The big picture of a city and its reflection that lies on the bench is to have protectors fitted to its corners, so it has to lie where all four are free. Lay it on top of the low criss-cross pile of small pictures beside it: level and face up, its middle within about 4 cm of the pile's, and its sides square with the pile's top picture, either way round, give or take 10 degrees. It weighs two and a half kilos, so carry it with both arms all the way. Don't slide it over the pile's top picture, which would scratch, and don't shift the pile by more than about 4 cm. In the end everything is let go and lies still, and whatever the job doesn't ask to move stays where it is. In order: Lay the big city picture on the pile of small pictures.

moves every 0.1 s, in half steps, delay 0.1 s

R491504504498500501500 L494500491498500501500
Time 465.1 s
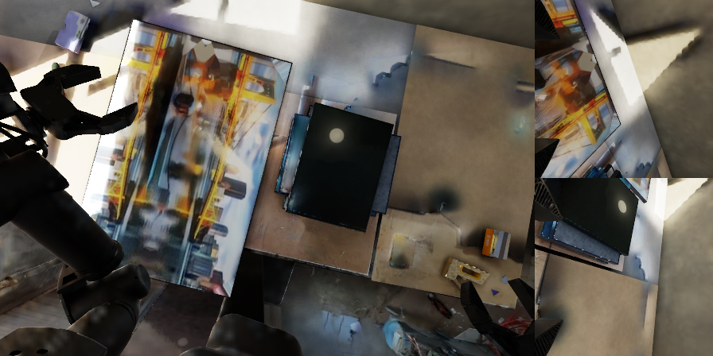C588 R625623200497560580600501503103e555600107 L429624301555559558573499432103e426616193

R481508507497500503500 L486500482496500501500
R456516513494498507500 L470500462493498503500e454486465
R438524518491498510500e493474471 L458500448488498503500e438478454
R413532526490498513500e492468464 L438510426483498507500
R397540524484496515500 L431516413481496506500
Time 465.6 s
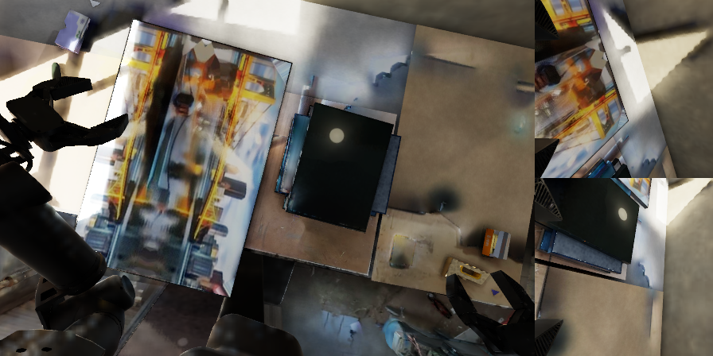C588 R616626203494563577600506503103e553599104 L423624293555563555573495432103e419613187

R377544527484494519500 L421528400477494507500e445460421
R367546529484494519500 L416536391475496508500e442450409
R351550527483494522500e497488488 L403550375471496509500
R341552527482494524500e502494495 L400558368471494507500
R332556517482492524500 L396566363468492506500e471436410
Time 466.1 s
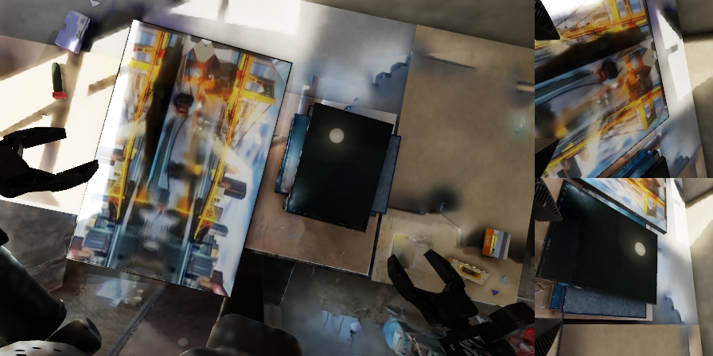C588 R585639210481572567597523502103e551596102 L403632267550576542576486436103e409604169

R326554518482492524500 L397568360468494506500e466426415
R321556511480494525500 L390574354467494509500
R319552512483494526500 L393576355467494509500
R322552502484494526500 L399578360468494506500e472436457
R326554496484496524500e453506517 L401576365470494506500e464434469
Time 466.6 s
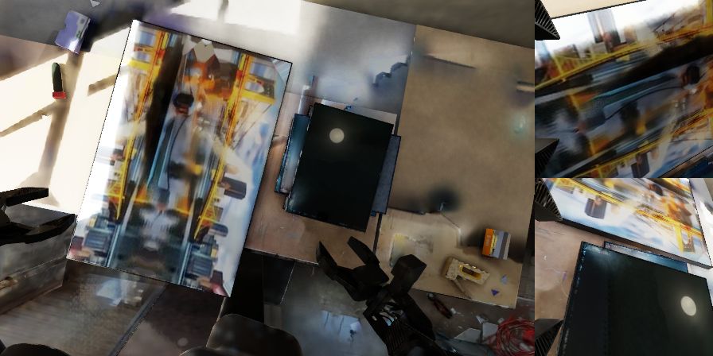C588 R543655212464577552590543500103e545599106 L377650233544587523579475445103e403590153

R332554489484496524500e455500511 L404576368471494507500
R343554483483496522500 L414574377474496506500
R356550480484496519500 L425570394477496503500e464466512
R367546480486496519500 L430566405480496504500e459470523
R395544479488498513500 L441558416480498504500
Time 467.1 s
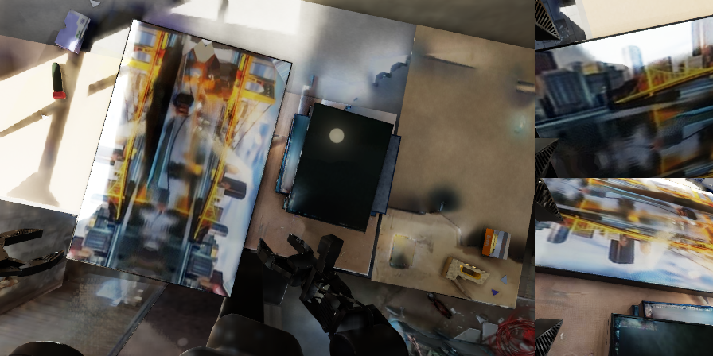C588 R504668209449576540581558495103e534600109 L355669204539592506583468454103e395580151

R413540483491498510500 L454554432486498501500
R439532488494498507500 L469546461492498501500
R460526492 L480540478
R480516499e526508500 L493528492
R491512499e537510500 L497518499
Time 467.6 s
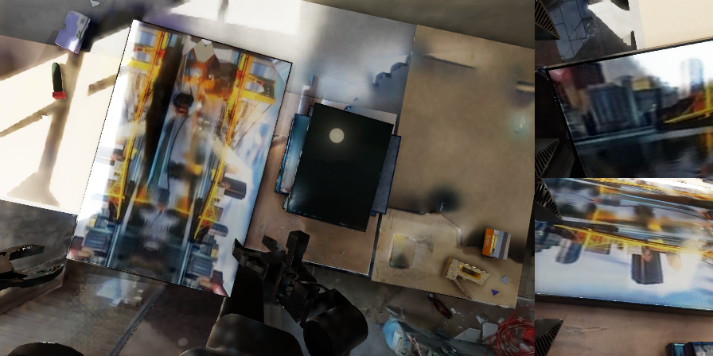C588 R487677206444575535577563492103e533600110 L346680191538593498584465458103e390580158

R504510499 L499508503
L501504502
hold
hold
R498502501 L503506501
R497506503 L504510500
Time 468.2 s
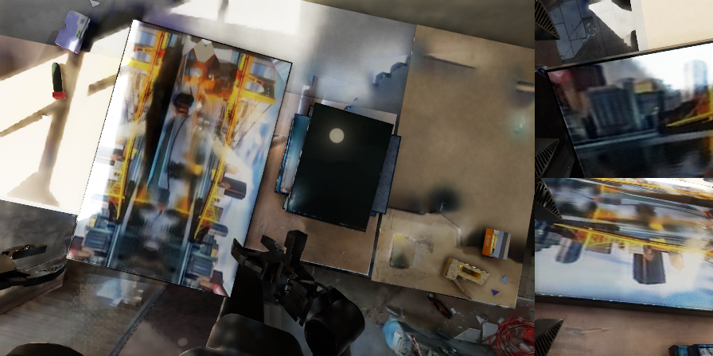C588 R487678206444575535578562492103e538602110 L346682191538593498584465459103e390581159

R490518506e525512509 L512522497
R483526511e530518516 L518532497
R481534512 L523540497
R474534517 L523544497
R472532517 L523542497
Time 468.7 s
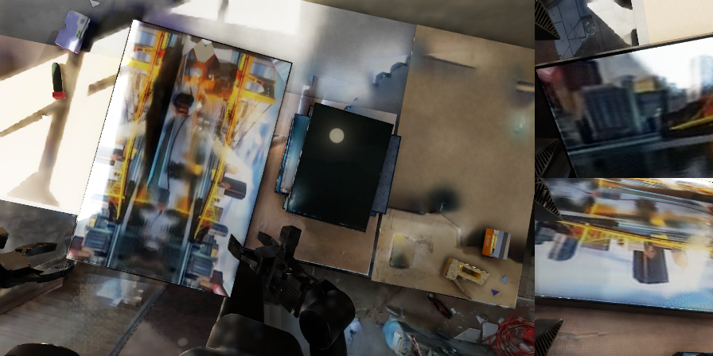C588 R484684208444575535578562492103e541605113 L349689191537593498584465458103e391584160

R472528516e524520527 L523540497
R475518512e533518523 L523528497
R485516506 L523516497
R485506506 L518506497
R487502505 L516502496
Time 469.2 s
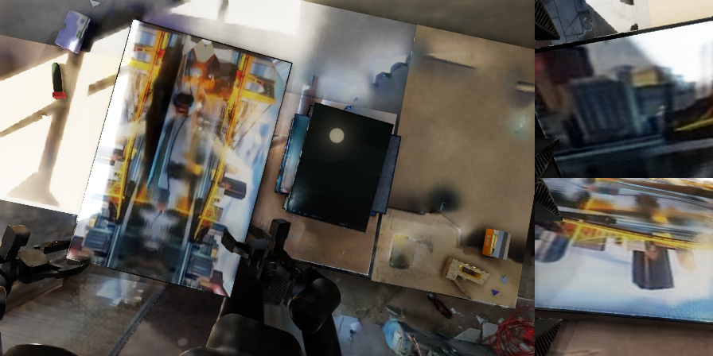C588 R478689211444575535578562492103e545608119 L355696190538593498584465458103e394587160

R489498504e527508513 L515500490
R491498504e537510513 L521500487
R494498500 L527500481499498496500
R494494500501496504500 L529498476499498492500
R497492499500496506500 L533498470498496490500
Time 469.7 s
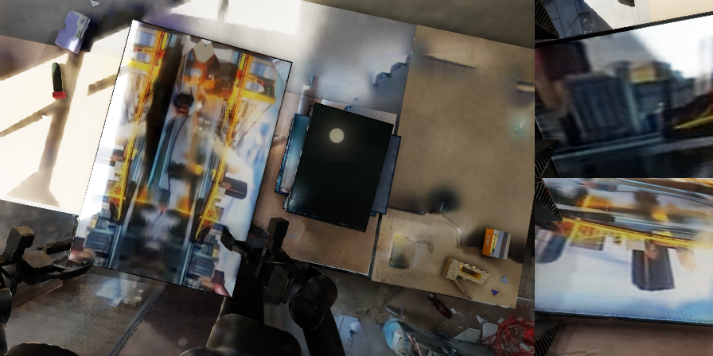C588 R478690212445576535579561492103e549610121 L356696189536593499585467459105e396587157

R499492498500496506500e534506510 L536500462498496490500
R504490499e540504510 L541500456497496488500
R503490497 L542500453497494488500
R503490497501496504500 L543498453499494487500
R504488499500494504500 L543498451499494487500
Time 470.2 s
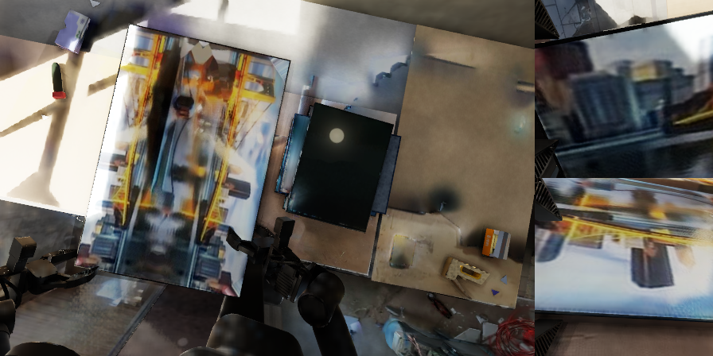C588 R483691212445576534579561493103e556610122 L362695183541591502584463461105e399586153

R506488498500494506500e530502510 L545498450497494486500e508486477
R506488500500496506500e533500508 L544498448497494486500e504484479
R506488498501496504500 L541500447497496488500
R506488498501496504500 L541500447497494488500
R506488498500496506500 L540500450497494488500
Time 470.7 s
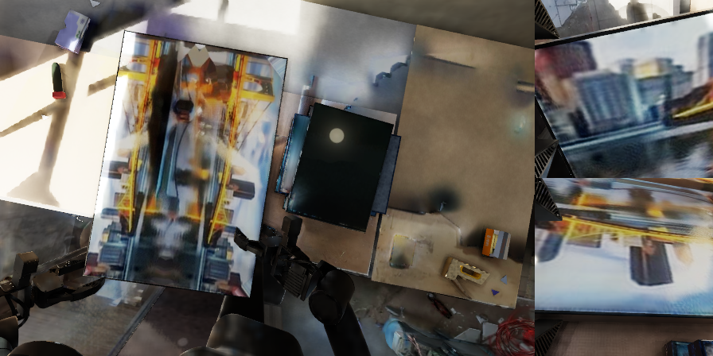C588 R489691211444576532579561496103e562610124 L369694174548588506583457465105e401583148

R504488500500496506500 L539500452497494488500
R503488501 L537500457498494490500
R503490501501496504500 L537498457498494490500e503484486
R500490500 L535498463498496490500e497482488
R498490501 L530498462496500491500
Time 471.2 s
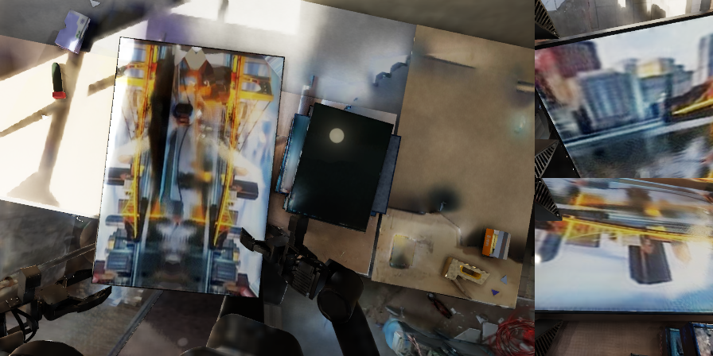C588 R492691211443576531579561498103e566610124 L375694168552585509582453468105e403582145

R493488499 L523500471498498494500
R491488499 L521500477496498495500
R491488499 L514502481496500495500
R491490499 L507502486e485490506
R497490499 L502502488e480490510
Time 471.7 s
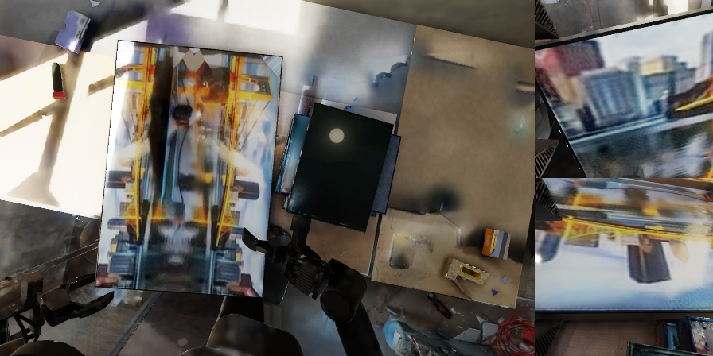C588 R494690211442576531579561498103e567610124 L377693165554584510582451469105e403581144

R502490499 L495500487
R504494500 L492500490
R506498500 L489500500
R504500499 L495500504
R502498499
